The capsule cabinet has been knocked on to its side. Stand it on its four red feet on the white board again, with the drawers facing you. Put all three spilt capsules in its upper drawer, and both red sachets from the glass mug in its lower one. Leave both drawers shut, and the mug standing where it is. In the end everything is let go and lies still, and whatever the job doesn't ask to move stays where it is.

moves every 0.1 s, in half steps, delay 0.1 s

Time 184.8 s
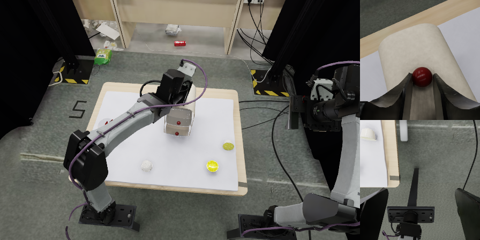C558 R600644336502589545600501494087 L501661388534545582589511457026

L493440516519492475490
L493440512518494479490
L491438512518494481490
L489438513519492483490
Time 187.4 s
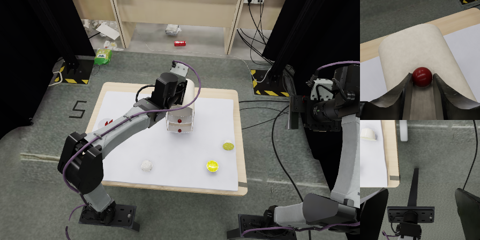C558 R600644336502589545600501494087 L498660390534536587592505462026

L512530507505502503490
L512524506505504503490
L512524506503504505490
L511526504501504506490
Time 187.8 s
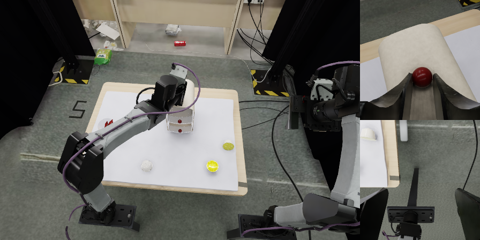C558 R600644336502589545600501494087 L499661390534534588592505462026

L513526501499504506490
L513526501499504506490
L513526501499504506490
L509526502499502506533
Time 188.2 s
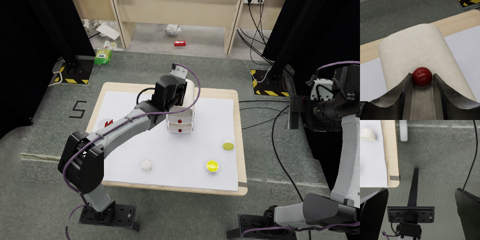C558 R600644336502589545600501494087 L499661391534533588592506462026

L508520498499502504533
L505514497499502502529
L497538488488502509500
L493550485484500512500
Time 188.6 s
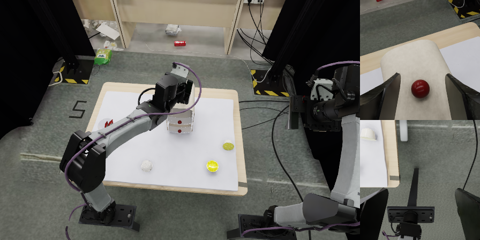C558 R600644336502589545600501494087 L501657393536526590592506461058

L493552485482500512500
L491550486482500512500
L491550486484500512500
L491546488484500512500
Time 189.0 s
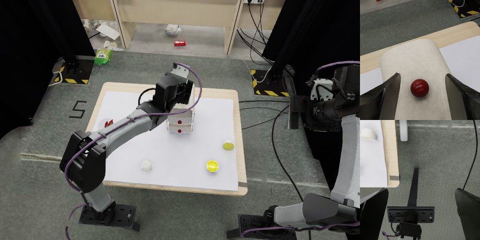C558 R600644336502589545600501494087 L501658392536527589592506461058

L491532486488500509500
L490514484491500506500
R494508501500500500491 L489488472495500503500
R488516503500500500491 L486466456496498501500
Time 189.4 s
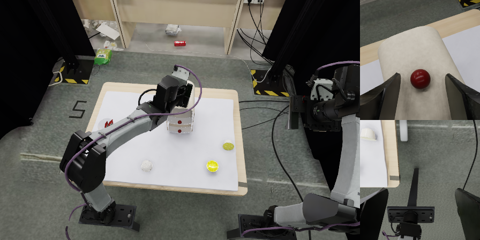C558 R600644336502589545600501494086 L500663391535533588592508461058

R476532503502502500494 L484460432496492499500
R464536506506504499500 L482460412493486497500
R459534508512506499500 L482466404493482496500
R472512511516506498500 L480474431494482493500
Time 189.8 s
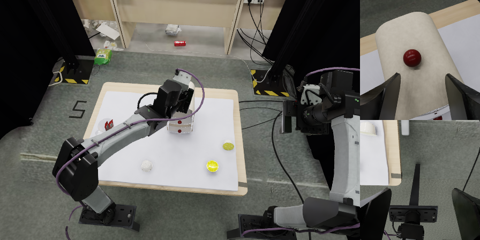C558 R596652336501591540600501495079 L500660381533537587592509461058

R471518515516508498500 L474486432492478494500
R461532519516510498500 L473494428492474494500
R448550516514510499500 L472496414490472494500
R460534515514510499500 L479488427494476491500
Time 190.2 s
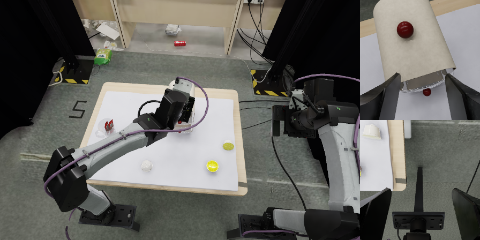C558 R590660337502591542600500495079 L500661369527541587594508468058

R464530523518512498500 L474504440494472491488
R463532525520514497500 L472528449492470492488
R450546522518512498500 L473548445488468494492
R461532519518512500500 L479536454492472494500
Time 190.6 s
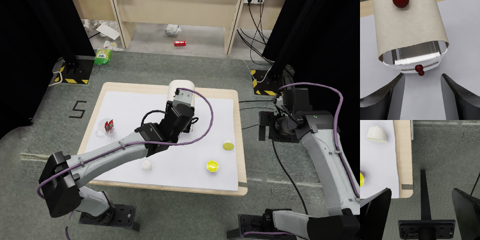C558 R582669338504590543600499493079 L499665358519545587597506476046

R462532523518512500500 L482540473494472491500
R461534525521514501500 L481556490494472491500
R450544524518512500500 L485578497492474494500
R460532522517512502500 L491570498493478497500
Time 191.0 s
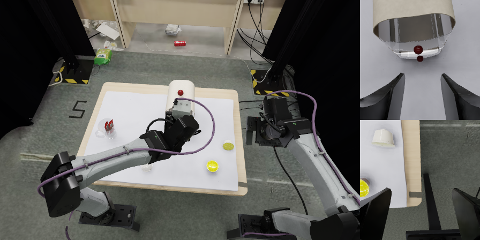C558 R575679339506589545600498491079 L498673353511548587599504485046

R461532525519512502500 L499552515497482495500
R459542528519514502500 L504528534502484489500
R448556524515512501500 L505526546504486489500
R458546524513512501500 L504518544504488489500
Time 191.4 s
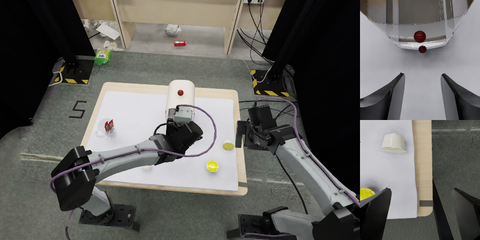C558 R568686340507587549599498489079 L498684353505553585599506491046

R463540527513512501500 L502504545504490489500
R469534526513512501500 L505492540506492488500
R470534521510510500500 L507486539506494488500
R473534516508510500500 L510482537506496488500
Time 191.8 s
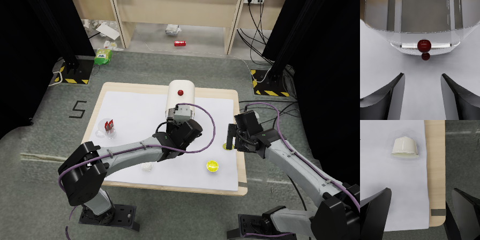C558 R562693342508585552599499487079 L497687358501553585600506495046

R481528515508508500500 L512478534504498489500
R484522512508508500500 L514474534506500488500
R486518511506506499500 L516472533506500488500
R486516509506506499500 L515472531506500490500
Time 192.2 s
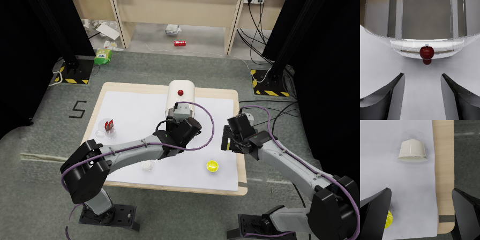C558 R559698343509584553599499485079 L496688360501553585600505496046

R487518507506506499500 L515474529506500490500
R489518507504506499500 L515472529506500490500
R491518506504506499500 L513472530506498490500
R495514505 L515472527506498490500
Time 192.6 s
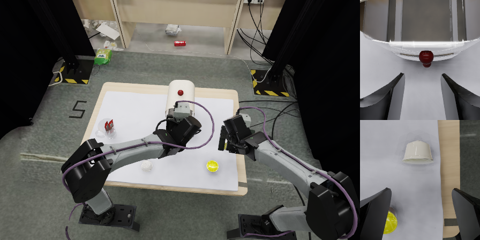C558 R556700344509584554599499484079 L497688361501553585600506495046

R499508502 L514474525506498488500
R500506502 L511474522506500490500
R500506500 L511474522506500490500
R500506500 L511474522506498490500
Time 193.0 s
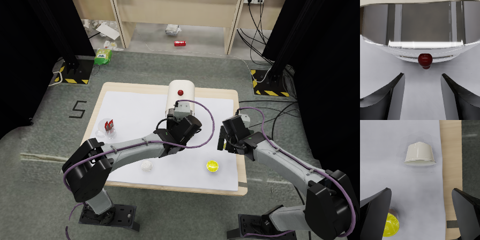C558 R556700344510583555598500483079 L497688362501553585600505495046

R500506500 L510476518504498491500
L509484512503500493500
L505496505
hold
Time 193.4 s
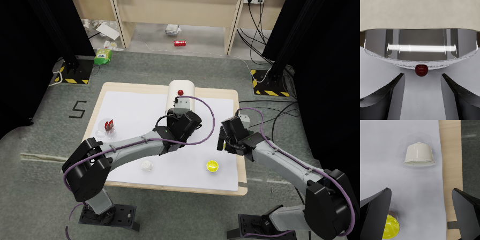C558 R556701344511583555598499482079 L498685364503551586600502496046

hold
hold
hold
hold
R497514503500498498500 L499504506500500500484
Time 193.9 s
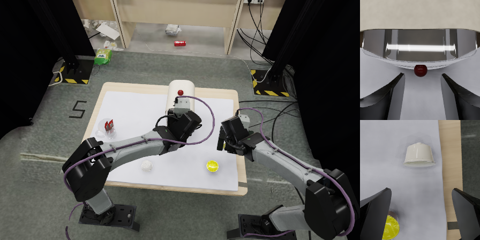C558 R556701344511583555598499481079 L499685364503551586600501496046

R494526508 L499508513500498500484
R492548520 L499508513500500500471
R493558532500496500500 L502504508500500500480
R498556544 L503496503502500500488
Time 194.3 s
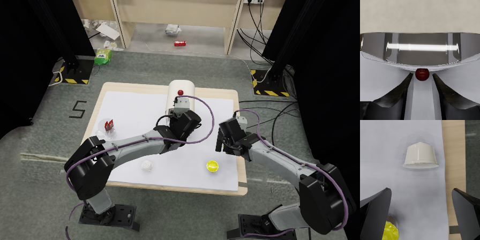C558 R555707345512584554598497482079 L498687366502552585600502496020

R501548549505496503500 L502496501502500500495
R502530545505496505500 L502494501502500500495
R500520537505496505500 L502494501502500500495
R497508523503496505500 L503494493502500500505
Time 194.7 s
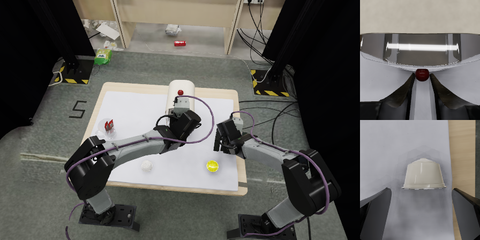C558 R556715350513583554598496482079 L498687366502552585600502496016

R497502515503496503500 L503494485
R500498508 L501494487
R501500506 L500494490
R501500504499496502460 L500494490
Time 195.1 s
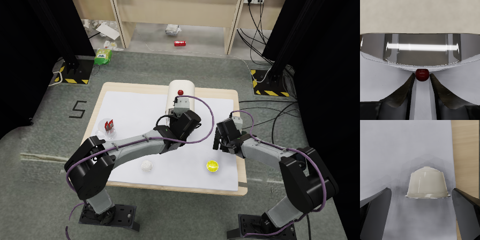C558 R555716352512582556598498482079 L498687366502552585600502496016

R502500501499496502460 L498494490
R502500501499496502467 L498494490
R500502500498496500479 L500494490
R500500498498498500479 L498494490
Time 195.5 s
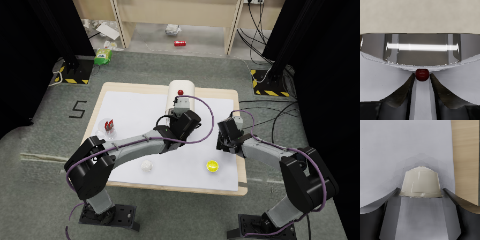C558 R555716353511582556598498483052 L498687366502552585600502496016

R500500498498498500479 L498494490
L496494493
L494496493
L495496495
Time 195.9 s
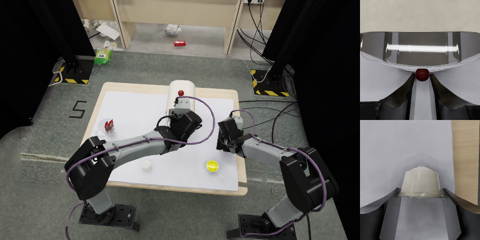C558 R555716353511582556599498484052 L499687365502552586600502496016

L493496496
R501492496 L493496497
R501484494 L496496499
R499464488 L496496501
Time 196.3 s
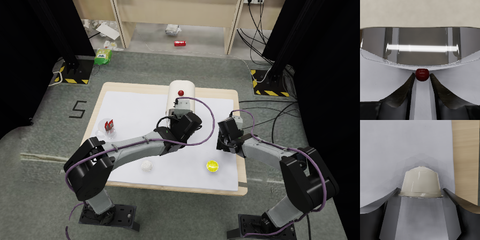C558 R555716353511582556599498484052 L498687364502552586600502496016

R498446482 L497496503
R496438484 L497496503
R492432494509498502490 L497498503
R492434500511496502490
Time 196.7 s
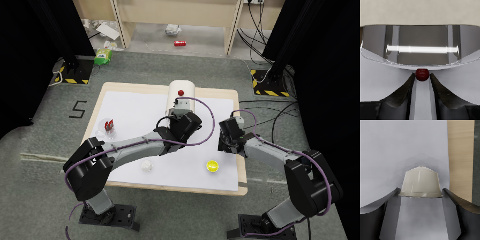C558 R556713350511584553599497484052 L498686364502552586600502496016

R492438500513494501490
R490444500512494499490
R490448502512492499490
R488450503510492500490
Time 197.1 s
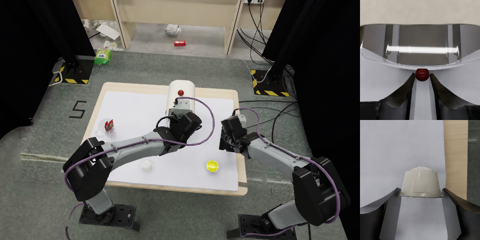C558 R556708349510583555599498486052 L498686364502552586600502496016

R490454502510494500490
R491454504513492501490
R489450507515490501490
R489456505515492501490
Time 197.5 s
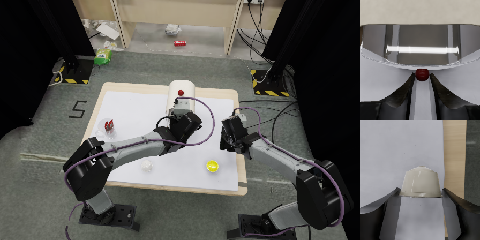C558 R556706349509582557599498488052 L498686364502552586600502496016

R489464505513494501490
R490472502509496502490
R490474502508496500490
R490474502509498502490
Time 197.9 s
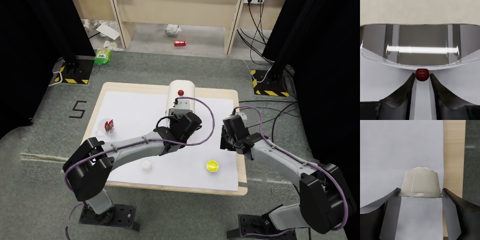C558 R556704349507581558599498490052 L498686364502552586600502496016

R490474502509498502490
R493478504508498500490
R497484503
R501494504
